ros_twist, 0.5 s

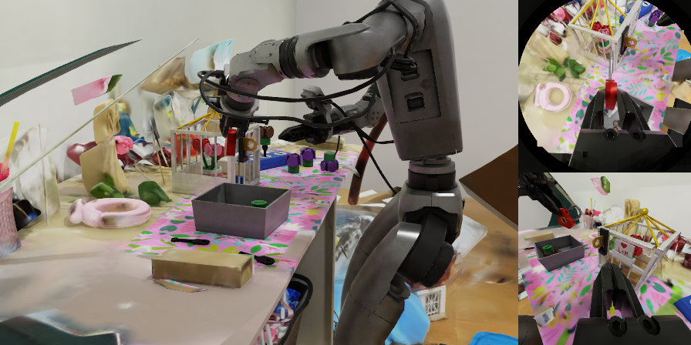R 234 -65 115, 71 69 -14, 70 -72 2, 0. L 278 151 157, 34 -64 -69, -92 -37 -11, 16. Camera -66 1226 368, 26 -94 -24, -96 -26 0

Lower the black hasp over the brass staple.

right_twist: {linear: {x: -0.001, y: -0.001, z: -0.001}, angular: {x: 0.00, y: 0.01, z: 0.00}}
right_gripper: {position: 0.000}
left_twist: {linear: {x: -0.012, y: -0.182, z: -0.040}, angular: {x: 0.37, y: 0.19, z: -0.68}}
left_gripper: {position: 0.000}
